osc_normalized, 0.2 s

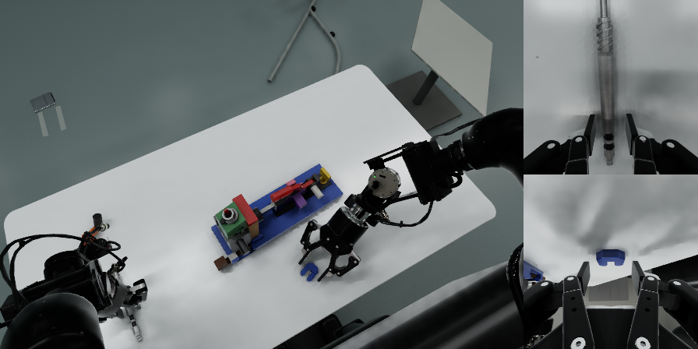R 231 -12 21, -26 73 -63, -94 -33 1, 53. L 341 396 18, -10 1 -100, 1 -100 -1, 36. Camera 136 167 847, 40 -20 -89, -45 -89 0

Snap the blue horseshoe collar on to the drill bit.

[-0.003, -0.001, -0.002, 0.000, 0.000, 0.000, -0.23, 0.006, -0.003, 0.002, 0.000, 0.000, 0.000, 0.18]
